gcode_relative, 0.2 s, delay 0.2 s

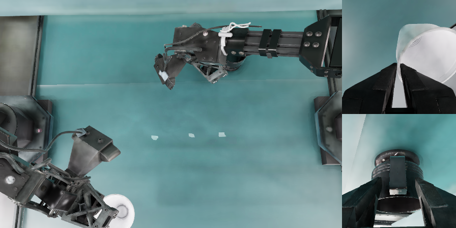R 196 -91 64, 21 -45 -87, 91 41 0, 34. L -178 176 193, -15 -24 -96, -49 -82 28, 2. Camera -158 15 811, 26 2 -97, -1 -100 -2

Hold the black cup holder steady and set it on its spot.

T1 G91 G1 X-0.4 Y-0.2 Z0.2 A0.0 B0.0 C0.0 S29.1
T2 G91 G1 X0.0 Y0.0 Z0.0 A0.0 B0.0 C0.0 S1.6
